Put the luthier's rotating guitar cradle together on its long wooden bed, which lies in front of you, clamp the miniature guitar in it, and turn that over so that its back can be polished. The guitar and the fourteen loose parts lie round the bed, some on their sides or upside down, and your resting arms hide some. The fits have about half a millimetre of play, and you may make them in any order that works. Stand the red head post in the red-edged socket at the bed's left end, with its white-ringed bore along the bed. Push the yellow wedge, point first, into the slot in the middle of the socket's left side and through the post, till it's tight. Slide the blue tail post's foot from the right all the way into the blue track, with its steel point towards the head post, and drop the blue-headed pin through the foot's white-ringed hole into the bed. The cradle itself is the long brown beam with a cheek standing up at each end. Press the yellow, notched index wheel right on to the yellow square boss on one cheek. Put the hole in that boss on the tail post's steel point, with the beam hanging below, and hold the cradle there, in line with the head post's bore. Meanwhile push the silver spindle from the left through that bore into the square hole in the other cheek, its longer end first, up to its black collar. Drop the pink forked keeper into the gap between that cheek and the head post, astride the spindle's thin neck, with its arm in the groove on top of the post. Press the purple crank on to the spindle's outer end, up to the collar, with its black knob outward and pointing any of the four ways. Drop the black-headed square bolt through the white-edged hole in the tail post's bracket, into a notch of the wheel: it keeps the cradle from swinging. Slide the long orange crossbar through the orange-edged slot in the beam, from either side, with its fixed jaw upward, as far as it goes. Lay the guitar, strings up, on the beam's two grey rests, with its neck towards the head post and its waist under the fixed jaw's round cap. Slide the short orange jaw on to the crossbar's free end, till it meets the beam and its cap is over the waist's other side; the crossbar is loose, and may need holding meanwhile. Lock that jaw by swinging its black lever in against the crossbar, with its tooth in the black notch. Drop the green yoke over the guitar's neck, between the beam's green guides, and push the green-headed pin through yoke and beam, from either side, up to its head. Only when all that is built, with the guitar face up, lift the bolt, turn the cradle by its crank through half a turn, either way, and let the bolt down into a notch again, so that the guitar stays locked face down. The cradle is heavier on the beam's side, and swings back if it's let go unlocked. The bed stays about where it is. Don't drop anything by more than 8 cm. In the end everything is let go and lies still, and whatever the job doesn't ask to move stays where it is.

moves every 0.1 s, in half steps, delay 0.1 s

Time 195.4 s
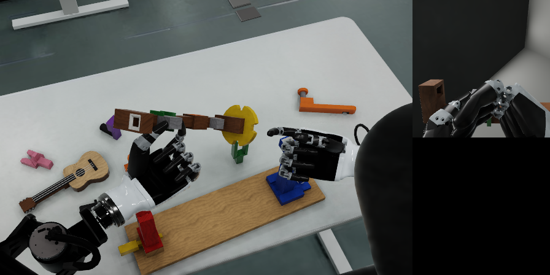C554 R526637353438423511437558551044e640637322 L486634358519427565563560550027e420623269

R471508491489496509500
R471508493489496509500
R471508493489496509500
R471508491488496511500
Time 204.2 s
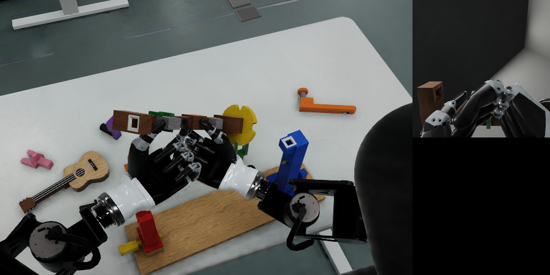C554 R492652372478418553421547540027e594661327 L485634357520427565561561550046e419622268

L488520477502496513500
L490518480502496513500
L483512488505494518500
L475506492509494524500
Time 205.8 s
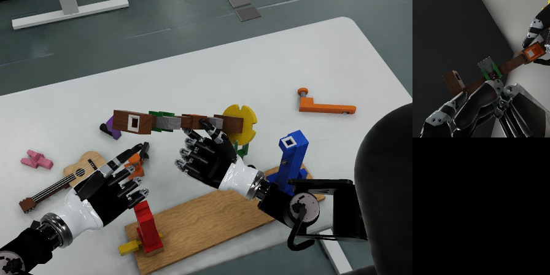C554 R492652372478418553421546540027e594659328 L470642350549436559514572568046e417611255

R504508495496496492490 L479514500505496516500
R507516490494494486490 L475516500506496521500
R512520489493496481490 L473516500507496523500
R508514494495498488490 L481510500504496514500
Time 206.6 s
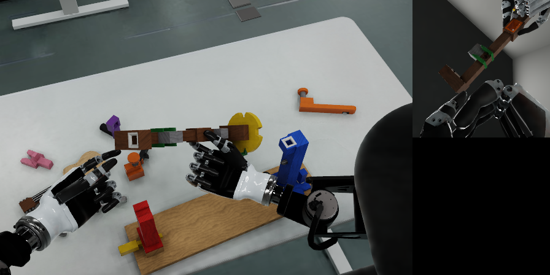C554 R495658367461427556427562529027e603656331 L461647350562445556492566575046e417609252

R506514494496494486490 L480508498504496514500
R506522489494494486490 L480508498505496516500
R507526490494494486490 L478510497505496516500
R507526490492492485490 L476510497505496516500
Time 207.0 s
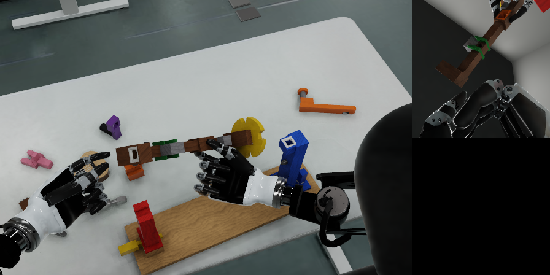C554 R496662365451434557432570523027e608653332 L457649350567450555483562577046e417608251

R506516494495494490490 L482508496503496511500
R505514491497496489490 L480508498503496511500
R504520482494494486490 L478512495505496516500
R504520480493492483490 L472512495505496518500
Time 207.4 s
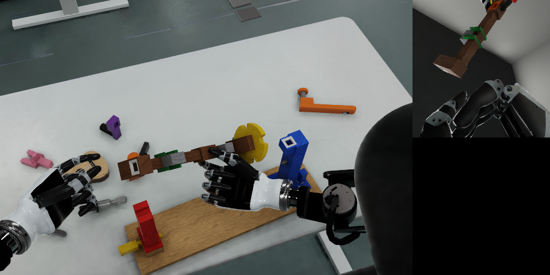C554 R497666363443441557438577517027e611651333 L453650350570455555475557578046e417607250

R505518483493494483490 L472512495503496518500
R504514480494494486490 L474510496505494516500
R503514476494494487490 L478508497506496514500
R503514476494494487490 L480510496504496514500
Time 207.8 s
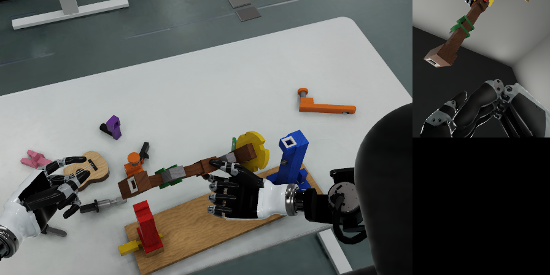C554 R498669358434451557446584510027e613648334 L448652349574462556466550580046e417606249

R502514475494494487490 L480510498503496516500
R501512477495496488490 L482510496504496514500
R501516477495496488490 L487510500500498513500
R502518480495496488490 L493514502496502511500
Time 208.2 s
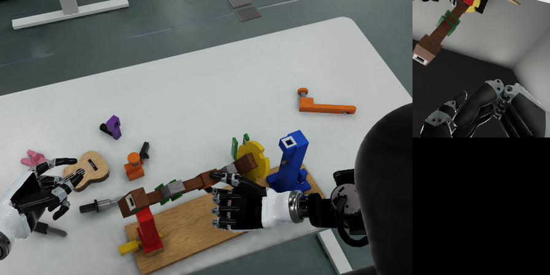C554 R498672353428460557454589505027e614647335 L445654349576468556459544580046e417605248

R502520480494496487490 L497512503498504514500
R502520480493496489490 L499512504498506514500
R501518477495496490490 L498514506498506512500
R502516482497496491490 L500510506499504510500
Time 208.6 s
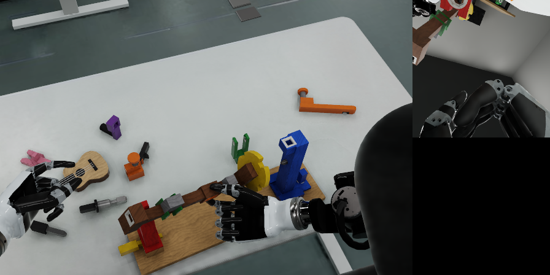C554 R499677349424468557461592499027e614646335 L443657349580477555457541580046e417605248

R507516490497496489490 L503512505497504510500
R516520495496498486490 L501516504496506511500
R520520498497498484490 L498518506498506514500
R520520496497498484490 L500518506498506514500
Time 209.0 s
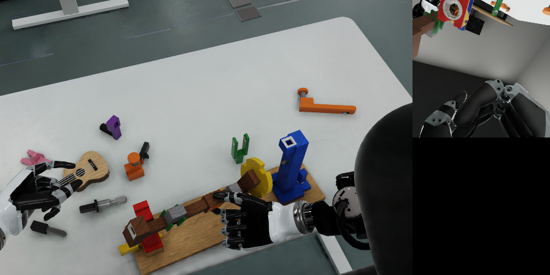C554 R502681347420478556471596495027e615644336 L443660350584486552456538581046e417606250

R520518496498498487490 L501518504496504513500
R521518500498498487490 L501520504496504511500
R522518505500498485490 L501520504498506512500
R522516509500500485490 L500522506498506512500
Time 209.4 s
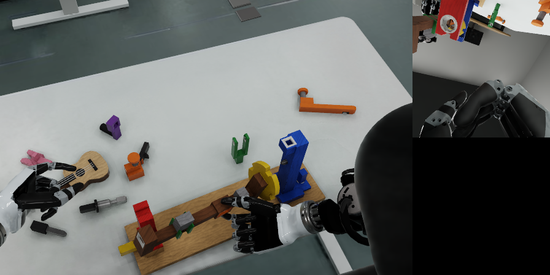C554 R506684346418486555479598494027e617641337 L442664351586495550455536582046e417607251

R523516507499500485490e502468513 L500522506496506511500
R525516508500498487490e501462515 L503522505496506513500
R518508510503498490490 L503516505497504510500
R514508517499500489490 L503516505499504510500
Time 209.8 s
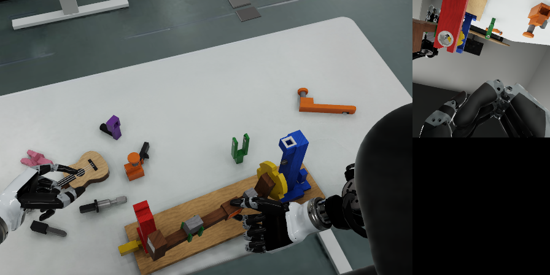C554 R510688347416494554489599493027e618636339 L442668352588504547455533583046e417608254

R510510522498498487490 L501522504498506512500
R511510531500498485490e486460519 L500524506496506511500
R511510531500498485490e481454519 L500524506496506513500
R509504532500498487490 L502522507498506514500
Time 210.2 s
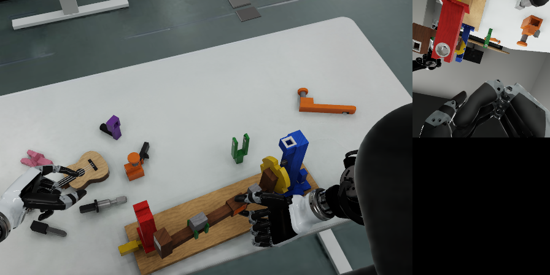C554 R513690351415504553499600491027e616631341 L441672352589512543455531584047e417609256

R503500522501500492490 L503514505498504508500
R501502509 L501518504497506510500
Re487476508 L499526504497508516500
Re487472508 L500530506495508517500
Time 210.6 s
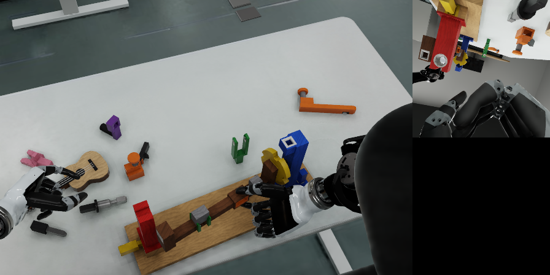C554 R514691354416508553504600491027e615627342 L441676353589521540456528585047e417610258

R497494503 L500528506495508515500
R497496501 L498524506497508516500
R503504499 L496526505496508518500
Re487478506 L496528505494508519500
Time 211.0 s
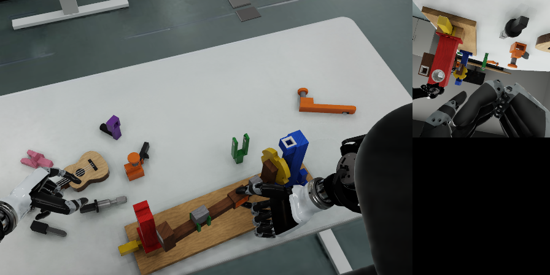C554 R514691355415508553504600492027e613624343 L440682354588533534457526587047e417611261

Re487476506 L498524506495506515500
R497494503 L498522506498506514500
L496526505496506518500
L496526507496506518500
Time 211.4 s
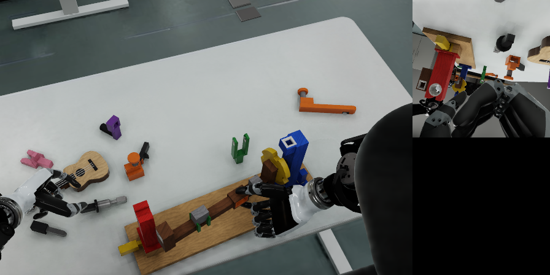C554 R514690355415507553504600492027e612622344 L438688354584545529458523588047e418612264

L497524510497508516500
Re490482505 L495524509495508517500
Re488482505 L495522509495508517500
L497518510497508516500
